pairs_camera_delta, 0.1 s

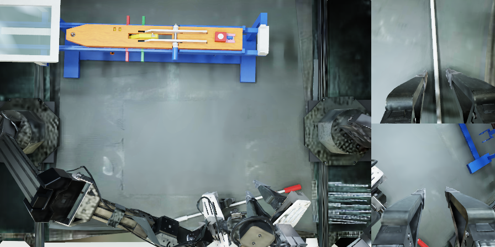R 151 148 608, -38 -55 75, 46 -81 -36, 26. L 145 248 819, 68 -17 71, 27 96 -2, 26. Camera 839, 0 -2 -100

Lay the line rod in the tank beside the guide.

R: position x=+0 y=+0 z=+0 grip=-1 | L: position x=+0 y=+0 z=+2 rotation rx=-0.1 ry=+0.0 rz=+0.0 grip=-1
